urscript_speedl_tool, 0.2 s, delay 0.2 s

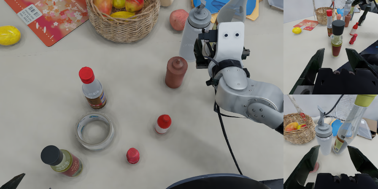R 162 519 341, 0 41 91, 100 -3 1, 69. L -195 520 33, 37 44 82, 90 3 -43, 53. Camera 668, 0 93 38, 100 0 0

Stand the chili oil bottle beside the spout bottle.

speedl(in_tool([-0.019, 0.029, -0.068, 0.27, 0.02, -0.10]), a=5) # right
rq_move(37) # right
speedl(in_tool([0.010, 0.004, -0.004, 0.02, 0.01, -0.03]), a=5) # left
rq_move(90) # left
